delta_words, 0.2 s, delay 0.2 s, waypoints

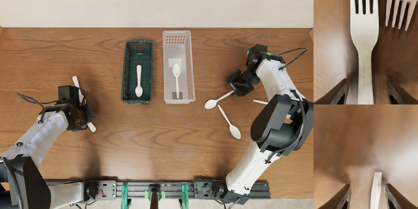R 339 733 270, -9 100 -2, 53 3 -85, 40. L -308 736 136, -10 99 12, 80 1 60, 45. Camera 750, 0 96 27, 100 0 0

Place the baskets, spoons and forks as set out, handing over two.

R right 5 up 2 near 1 cw 1 close 40 L left 1 down 3 near 1 tipaway 0 close 45
